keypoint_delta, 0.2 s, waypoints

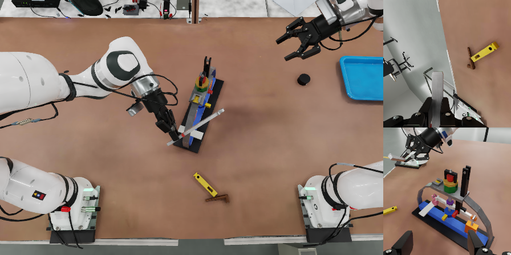R 316 645 537, -79 57 -21, -27 -1 96, 69. L -56 758 260, 47 54 -70, 16 73 67, 14. Camera 1046, 0 93 36, 100 0 0

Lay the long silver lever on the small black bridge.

R500500500501500496499500504 L488478510536451494548465521
